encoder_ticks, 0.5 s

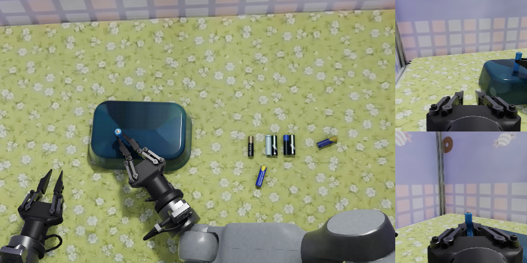R joints -21 67 -77 75 45 38 45, 522 98 93, 84 54 -3, 54 -84 0, 13. L joints 85 -54 -18 -100 -26 -1 -5, 452 247 71, 92 -21 -34, -22 -97 0, 25. Camera 150 -45 1223, 31 -2 -95, -7 -100 0
1810,2814,1169,2900,2560,2481,2564,13,3009,1430,1845,915,1748,2036,1991,25

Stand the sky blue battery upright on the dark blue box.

1790,2811,1193,2896,2551,2476,2555,30,3009,1430,1845,915,1748,2036,1991,25
